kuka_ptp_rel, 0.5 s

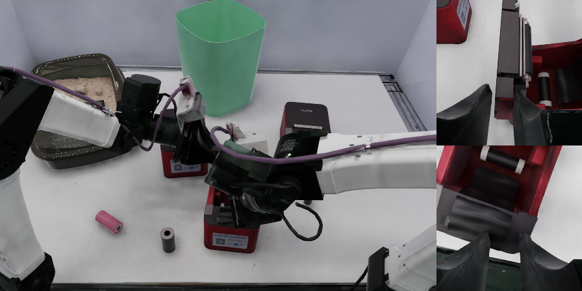R joints 71 77 53 -46 29 53, 142 -71 113, 56 12 -82, 22 -97 2, 30. L joints -30 100 49 24 62 27, 281 -15 132, -7 -97 -22, -100 8 -5, 18. Camera -243 3 699, 69 -2 -72, -1 -100 2

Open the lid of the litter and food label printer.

R: PTP_REL {A1 -0.03, A2 -0.24, A3 -0.13, A4 0.01, A5 0.03, A6 -0.03}
L: PTP_REL {A1 0.21, A2 0.52, A3 0.43, A4 -0.06, A5 0.36, A6 -1.80}
L: GRIP(17.4)
